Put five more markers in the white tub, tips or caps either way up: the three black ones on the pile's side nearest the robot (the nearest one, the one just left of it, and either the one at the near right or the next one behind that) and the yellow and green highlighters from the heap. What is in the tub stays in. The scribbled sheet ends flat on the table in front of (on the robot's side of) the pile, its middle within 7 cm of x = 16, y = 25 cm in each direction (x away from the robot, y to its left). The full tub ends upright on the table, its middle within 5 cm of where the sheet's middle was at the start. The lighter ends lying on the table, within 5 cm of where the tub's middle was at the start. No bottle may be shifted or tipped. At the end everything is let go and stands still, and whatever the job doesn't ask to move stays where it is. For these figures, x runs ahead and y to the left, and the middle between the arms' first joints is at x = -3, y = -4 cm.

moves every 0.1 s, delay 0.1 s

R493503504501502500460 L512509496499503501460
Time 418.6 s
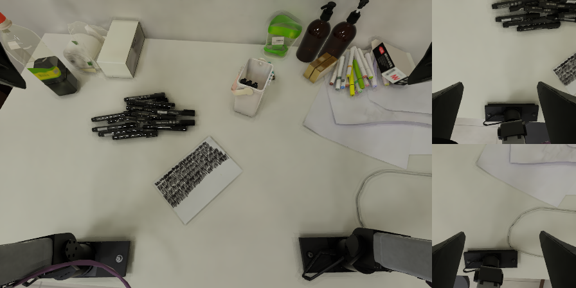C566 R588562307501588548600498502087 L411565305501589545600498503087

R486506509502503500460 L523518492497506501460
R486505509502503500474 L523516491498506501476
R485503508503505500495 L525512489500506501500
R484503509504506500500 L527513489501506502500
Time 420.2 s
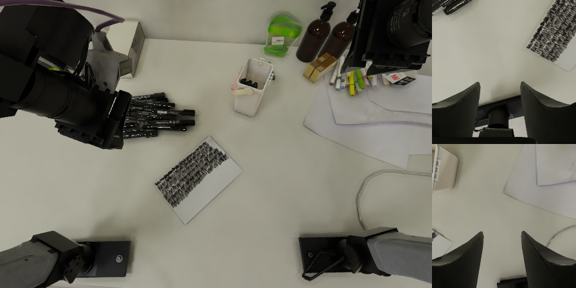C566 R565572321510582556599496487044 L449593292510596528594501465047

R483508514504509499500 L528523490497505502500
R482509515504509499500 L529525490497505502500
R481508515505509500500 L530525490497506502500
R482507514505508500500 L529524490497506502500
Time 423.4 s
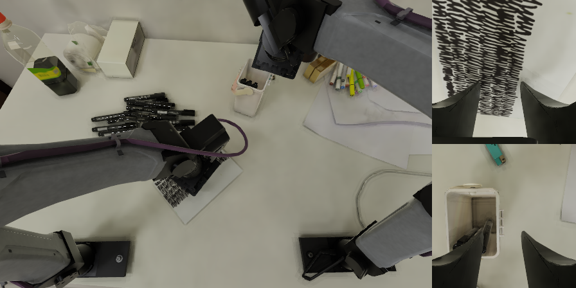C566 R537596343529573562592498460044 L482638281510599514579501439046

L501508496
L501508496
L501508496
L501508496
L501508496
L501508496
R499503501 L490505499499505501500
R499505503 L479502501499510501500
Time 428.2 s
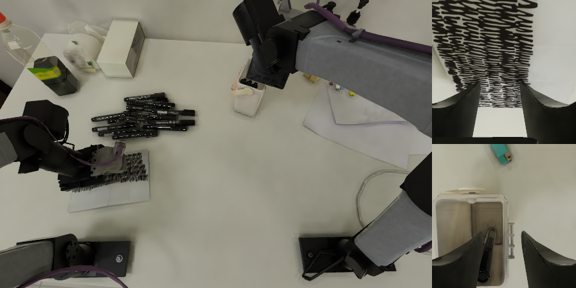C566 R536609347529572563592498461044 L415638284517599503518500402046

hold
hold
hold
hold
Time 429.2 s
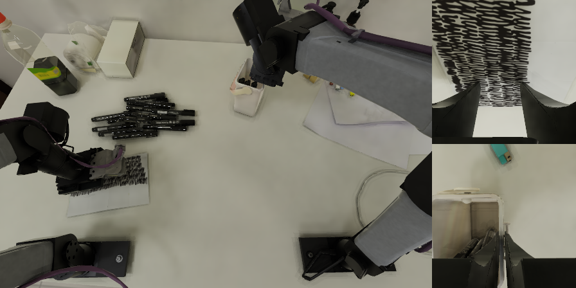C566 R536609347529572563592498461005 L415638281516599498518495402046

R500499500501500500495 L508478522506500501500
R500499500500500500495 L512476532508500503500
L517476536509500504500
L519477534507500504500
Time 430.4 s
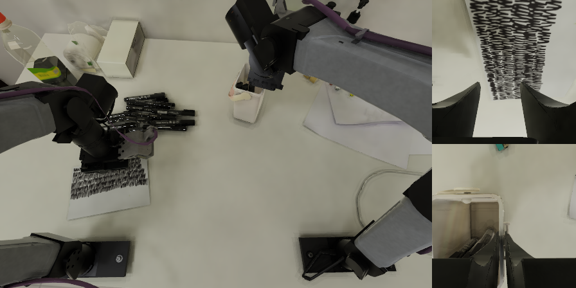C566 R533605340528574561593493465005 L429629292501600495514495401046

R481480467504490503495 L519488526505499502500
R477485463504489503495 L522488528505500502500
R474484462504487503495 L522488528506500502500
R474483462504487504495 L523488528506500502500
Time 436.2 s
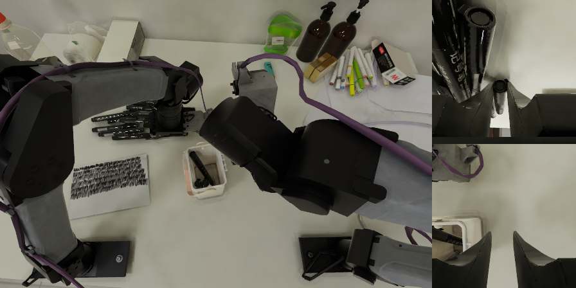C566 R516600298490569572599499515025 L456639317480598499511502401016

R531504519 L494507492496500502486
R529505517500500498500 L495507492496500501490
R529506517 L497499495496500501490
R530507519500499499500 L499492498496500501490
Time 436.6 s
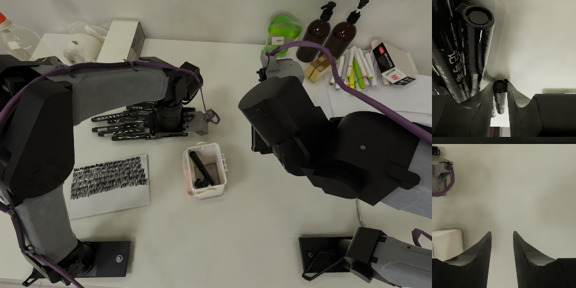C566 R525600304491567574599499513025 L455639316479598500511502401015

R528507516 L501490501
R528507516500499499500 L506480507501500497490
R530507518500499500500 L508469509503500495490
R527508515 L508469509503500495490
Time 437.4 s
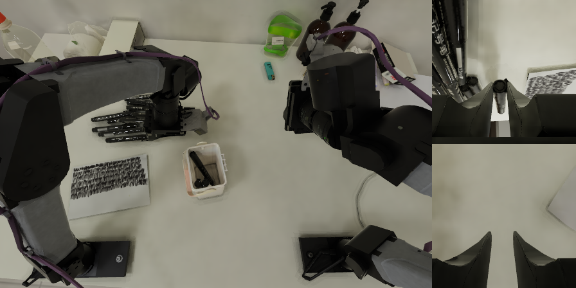C566 R546602317496564577600498507025 L456631313482598492512494401015

R528508518 L521448503506500475490
R525507515500498500500 L518455502504501478490
R524508516 L520453502505500476490
R526510518500497500500 L521450501506501475490
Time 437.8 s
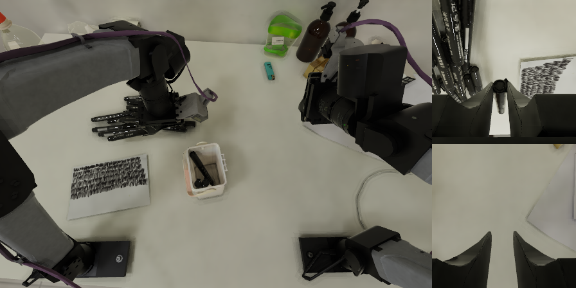C566 R556603323498562578600498505025 L459621312500600493513493401015

R524511516 L519453500506501477490
R525515515498498500500 L520449500506501476490
R527514518498497501500 L521447499506501474490
R524514516498498501500 L519452500506501477490
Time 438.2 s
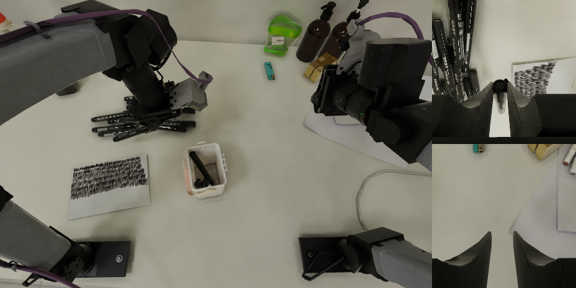C566 R565603329499560580600497503025 L463612311519598494513491401015

R524513516498497501500 L520449499506501476490
R526510520500497502500 L520446496506501474490
R524508519 L518450497506501477490
R524506521501498502500 L519446496506501475490
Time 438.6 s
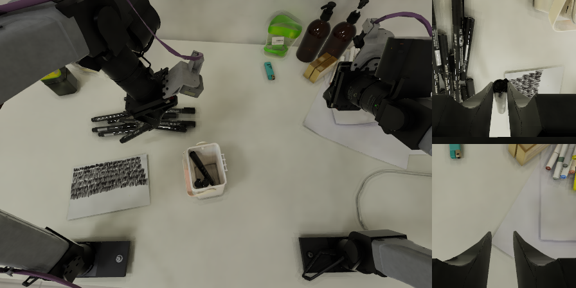C566 R576607334501560580600497501025 L467603309537593494513489402015

R526502525503498502500 L520444495506501474490
R524498524503498502500 L517449496506501477490
R526498525503498502500 L519446494507501475490
R528497529504498502500 L521443492507501474490
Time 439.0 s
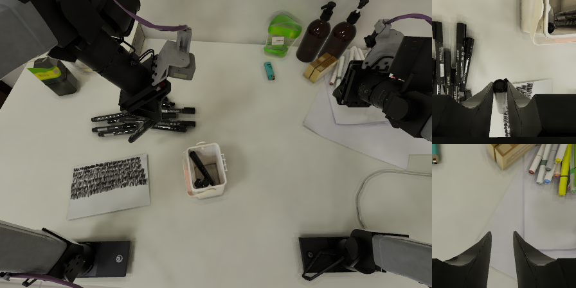C566 R585610338502560580600498499025 L471595308553584496512487402015

R525497527504498501500 L518447493506501476490
R526499526503498501500 L521448490505500475490
R529498528504498502500 L524448489505500474490
R528497526504499502500 L521453486504500477490
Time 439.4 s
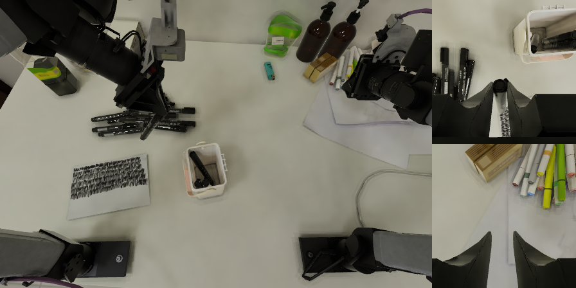C566 R594611345503559581600498498025 L477585307569572499510489401015

R529500525503499502500 L522457478501500477490
R530501527504499501500 L527460476500500476490
R527500525504499501500 L523465476498500479490
R527504523503499502500 L527467469497501479490
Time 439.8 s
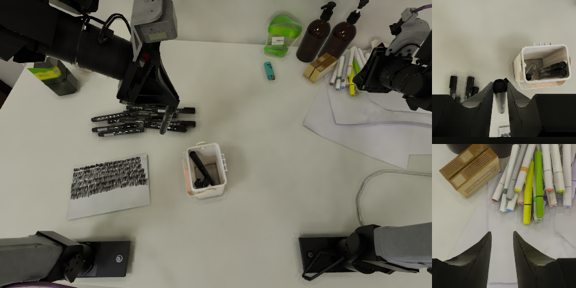C566 R604613351505557582600498496025 L484576306583556504510492401015

R525505522503498502500 L529470469497502480490
R525506522504498502500 L528473466495502482490
R518505517503498501500 L519477471494502486490
R514506515502498501500 L513485475494501490490
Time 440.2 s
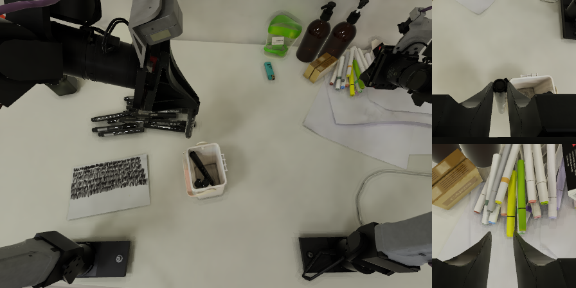C566 R611616356505556583600499495025 L493571301592539505508493401015

R512507514502498501500 L511491479496501491490
R513508513503498501500 L510493480498501492490
R512509511 L508492482498501493490
R510508510 L506490484499501494490
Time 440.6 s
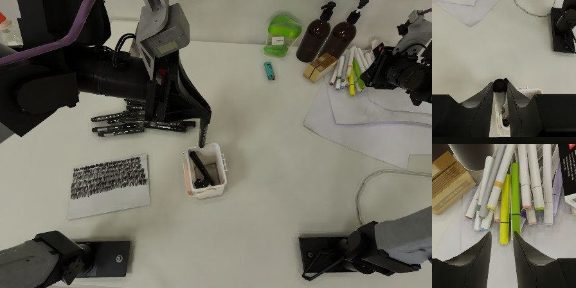C566 R614618359505555584600498495025 L498572297595532504508489401015

R509508510 L505490486500501495490
R509506510 L504490487501501495490
R510506510 L504490489502500495490
R510505510 L504489490502500495490
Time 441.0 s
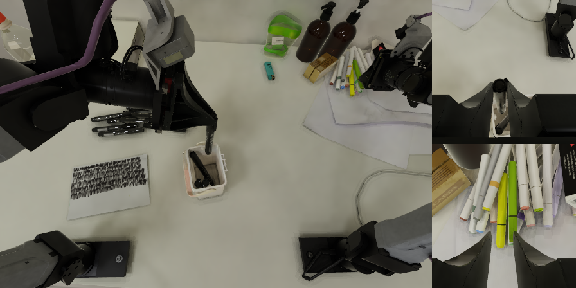C566 R615621359505555584600498495025 L500574295596529502507486401015

R509503509 L502488491502500496490
R507501508 L499487493502500497490
R506498507 L498486494502500498490
R506498507 L498486495503500498490
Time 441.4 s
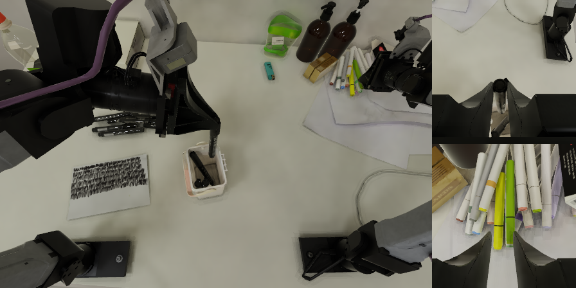C566 R616622360505555584600499496025 L501574294596527502506485401015

R504500505 L498485495504500497490
R502501503 L498485495504500497490
L499488496503500498490
L500493498
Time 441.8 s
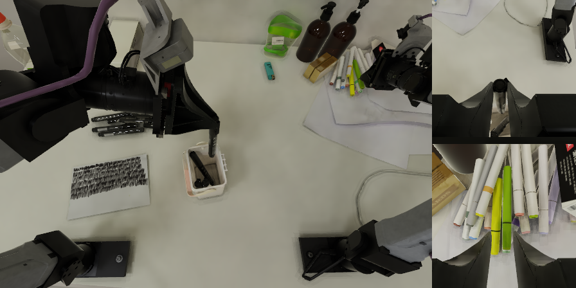C566 R617622362503554584600500497025 L501572293597526503506487401015

L501497500
L500498501
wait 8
R503508497500502500500 L500508502
R505516494500504500500 L500517503
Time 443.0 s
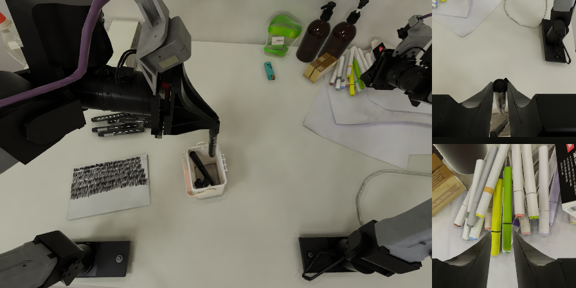C566 R617622362503553585600500497025 L501571292597525503506488401015

R503523491498503501500 L500533503
R500532487495503502500 L498550500
R498532487494502503500 L497550499496500503490
R497525488495502503500 L498550499496500503490
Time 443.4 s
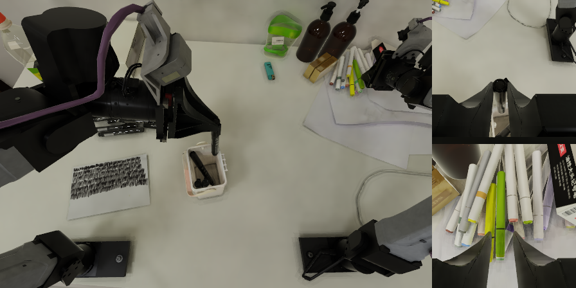C566 R619624363505550586600498496025 L501577293597523504506491401015

R497518489496502502500 L498548499497500502490
R497514489496502502500 L498547499496500503490
R496514489496502502500 L497543498495500504490
R496514489496502502500 L497532499496500503490
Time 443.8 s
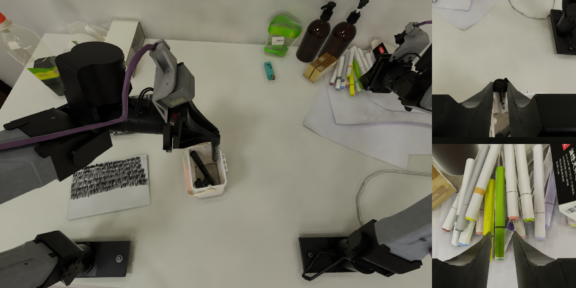C566 R620626363505550586600498495025 L502587293597523504506491401015

R496514489496502502500 L497528499497500502490
R497510492497501502500 L498527499497500502490
R498505496 L497529498496500503490
R498502498 L497529497496500503490
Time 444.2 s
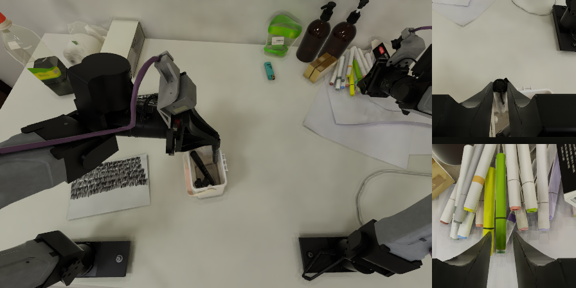C566 R619629361505553585600499494025 L502592294597523504506491401015

R499502498 L497526498497500502490
L497526498497500502490
L497526497496500503490
L497525497496500503490
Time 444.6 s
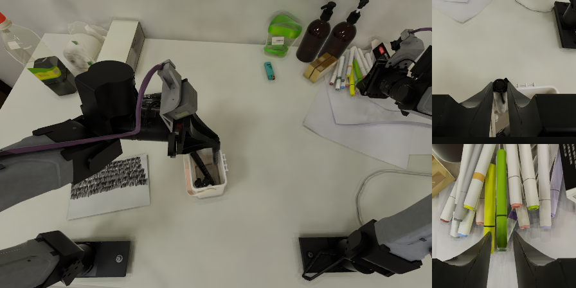C566 R619630360505553584600500494025 L502595294597522504506492401015

L497521497496500503490
L497518497497500502490
L497517497497500502490
L496517497497500502490
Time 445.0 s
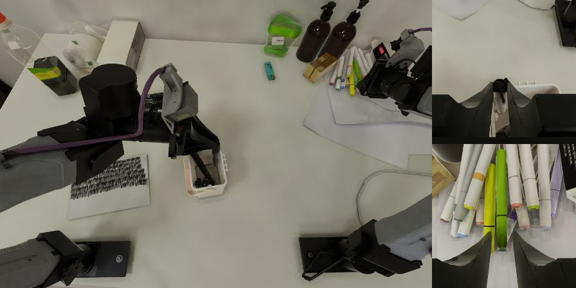C566 R619630360505553584600500494025 L502596294597523504506491401015

L496517497496500503490
L497513498497500502490
L499507499
L499504499
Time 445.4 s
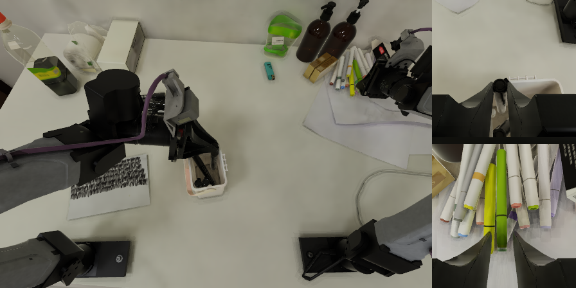C566 R619630360505553584600500494025 L501600293597525503506488401015

hold
hold
hold
R500499500500500500475 L500500500501500500514
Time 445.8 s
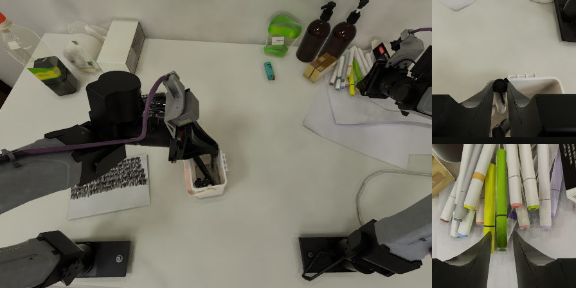C566 R619630360505553584600500494025 L501601293597525503506488401015

R499499500500500500475 L500500499500500500513
R499499500500500500489 L500500500500500500510
R500499500500500500489
R500499500500500500489
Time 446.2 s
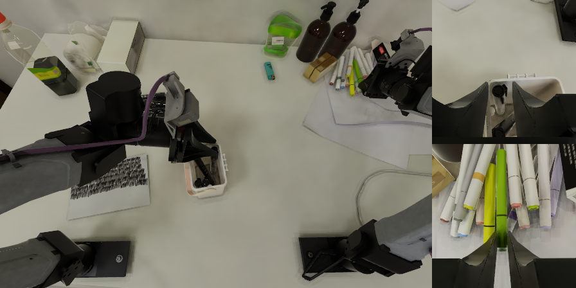C566 R619630360505553584600500494012 L501601293597525503506488401027

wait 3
R501489504504500500490 L503488502
R502478508509500499490 L506477504
R501464506508501500490 L504476508501500502500
R499453501505501501490 L503477511504500503500
